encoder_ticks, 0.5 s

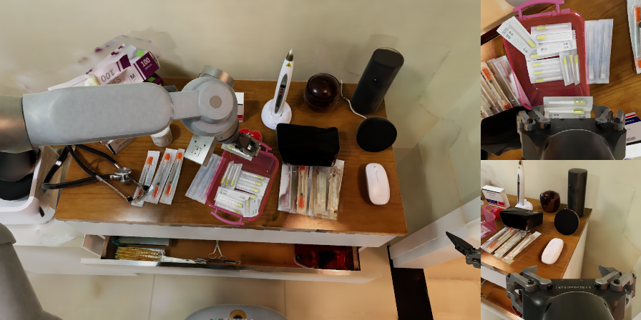R joints -144 48 110 121 55 -32 -49, 294 -463 165, 73 31 -60, 37 -93 -3, 102. L joints 135 60 -95 -104 18 -34 52, 483 5 112, 24 -18 -96, 43 90 -6, 81. Camera 91 -9 852, 44 1 -90, 3 -100 0
413,2592,3300,3425,2668,1684,1489,102,3583,2735,967,867,2254,1660,2644,81

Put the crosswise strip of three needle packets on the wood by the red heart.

413,2592,3300,3425,2668,1684,1489,102,3614,2765,1020,1107,2138,1604,2680,76
